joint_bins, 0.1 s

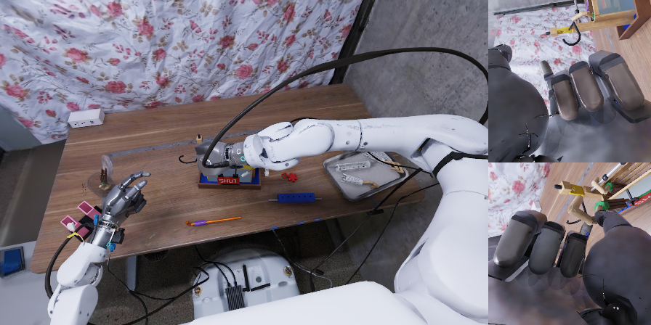R joints 26 -54 -86 -134 -55 21 36, 472 47 273, 70 -7 -71, -19 -98 -9, 7, tips -40 -147 232, -41 -164 235, -20 -140 138, -1 -141 133, 16 -150 128. L joints 89 37 -15 -111 -49 -5 -23, 449 254 257, 15 -96 22, 84 1 -54, 41, tips -88 137 214, -87 191 219, -43 153 124, -25 150 119, -9 162 112. Camera 41 38 878, 56 -10 -83, -18 -98 0

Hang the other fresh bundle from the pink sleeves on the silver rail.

127 130 130 135 123 135 124 0 128 128 128 128 128 128 128 128 128 128 128 128 128 128 128 128 131 126 129 135 126 128 116 128 128 128 128 128 128 128 128 128 128 128 128 128 128 128
